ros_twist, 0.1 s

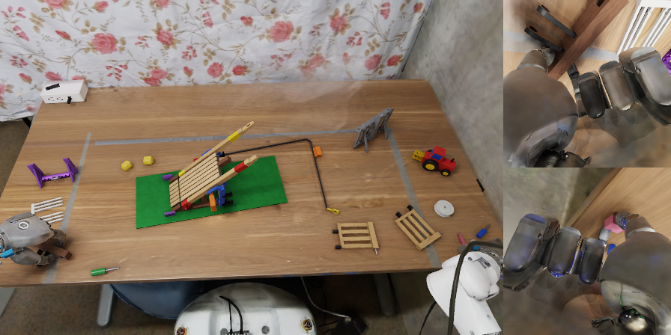R 326 -615 10, 26 -3 -96, 8 100 -1, 11, tips -39 -155 236, -39 -175 238, -19 -147 138, 2 -149 134, 22 -157 126. L 386 500 16, 3 8 -100, 94 -33 0, 15, tips -68 157 223, -69 181 225, -35 155 127, -17 158 124, 2 165 116. Camera 33 -8 896, 56 -3 -83, -6 -100 0

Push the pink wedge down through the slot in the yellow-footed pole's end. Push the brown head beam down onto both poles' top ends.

right_twist: {linear: {x: 0.036, y: 0.047, z: 0.117}, angular: {x: 0.08, y: -0.07, z: 0.18}}
right_gripper: {position: 0.000}
right_thumb: {thumb_x: 0.000, thumb_y: 0.000, thumb_z: 0.000}
right_index: {index_x: 0.000, index_y: 0.000, index_z: 0.000}
right_middle: {middle_x: 0.000, middle_y: 0.000, middle_z: 0.000}
right_ring: {ring_x: 0.000, ring_y: 0.000, ring_z: 0.000}
right_little: {little_x: 0.000, little_y: 0.000, little_z: 0.000}
left_twist: {linear: {x: 0.041, y: -0.020, z: 0.101}, angular: {x: -0.02, y: -0.05, z: 0.46}}
left_gripper: {position: 0.000}
left_thumb: {thumb_x: 0.000, thumb_y: 0.000, thumb_z: 0.000}
left_index: {index_x: 0.000, index_y: 0.000, index_z: 0.000}
left_middle: {middle_x: 0.000, middle_y: 0.000, middle_z: 0.000}
left_ring: {ring_x: 0.000, ring_y: 0.000, ring_z: 0.000}
left_little: {little_x: 0.000, little_y: 0.000, little_z: 0.000}
